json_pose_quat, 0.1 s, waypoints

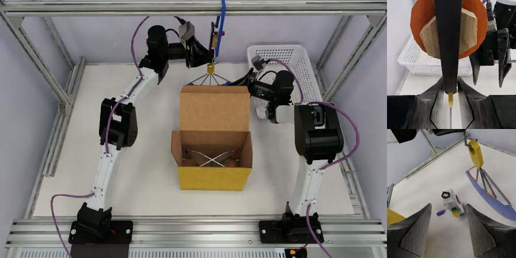R 462 -114 184, 37 93 3, 84 -32 -44, 53. L 548 -55 261, 6 -100 5, -100 -5 2, 18. Camera -167 1 954, 51 1 -86, 0 -100 -1
{"right": {"position": [0.462, -0.114, 0.184], "rotation": [0.528, -0.648, -0.251, -0.488], "gripper": 0.053}, "left": {"position": [0.548, -0.055, 0.261], "rotation": [0.504, 0.506, -0.468, 0.521], "gripper": 0.018}}

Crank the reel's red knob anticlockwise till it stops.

{"right": {"position": [0.484, -0.145, 0.238], "rotation": [0.598, -0.687, -0.100, -0.400], "gripper": 0.054}, "left": {"rotation": [0.504, 0.503, -0.470, 0.522], "gripper": 0.000}}
